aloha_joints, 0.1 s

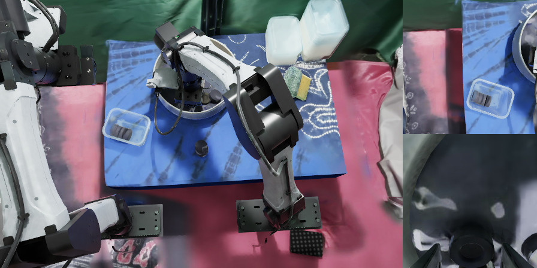R joints 33 117 87 -61 0 -48, 319 6 46, -1 -1 -100, 99 -16 -1, 46. L joints 12 77 97 -83 6 11, 277 239 306, 46 -1 -89, -2 -100 1, 98. Camera -46 -12 869, 30 0 -95, -5 -100 -1
[0.204, 1.350, 1.699, -1.455, 0.110, 0.195, 1.00, 0.577, 2.044, 1.525, -1.067, 0.000, -0.832, 0.47]

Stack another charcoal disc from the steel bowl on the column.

[0.204, 1.350, 1.699, -1.455, 0.110, 0.195, 1.00, 0.578, 2.054, 1.507, -1.046, 0.000, -0.830, 0.44]
